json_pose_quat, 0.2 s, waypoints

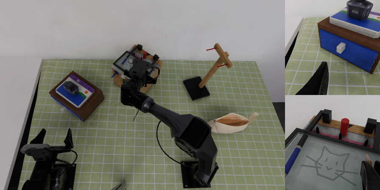R 438 -62 201, 82 -28 -50, -32 -95 1, 7. L 163 299 147, 98 -2 -21, 0 -100 6, 100. Camera -9 4 851, 44 -8 -90, -2 -100 7
{"right": {"position": [0.438, -0.062, 0.201], "rotation": [0.084, 0.855, -0.138, 0.494], "gripper": 0.007}, "left": {"position": [0.163, 0.299, 0.147], "rotation": [0.026, 0.779, 0.019, 0.627], "gripper": 0.100}}

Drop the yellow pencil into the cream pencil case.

{"right": {"position": [0.417, -0.112, 0.228], "rotation": [0.086, 0.863, -0.177, 0.466], "gripper": 0.002}, "left": {"position": [0.163, 0.299, 0.148]}}
